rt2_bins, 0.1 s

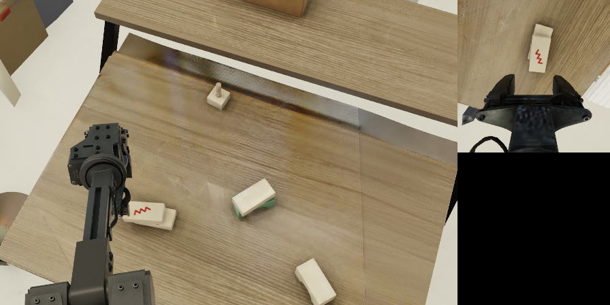R 253 157 87, -3 4 -100, -92 -40 1, 56. Camera 4 -102 847, 42 16 -89, 36 -93 0

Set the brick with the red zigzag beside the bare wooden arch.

0 127 123 121 124 129 123 0
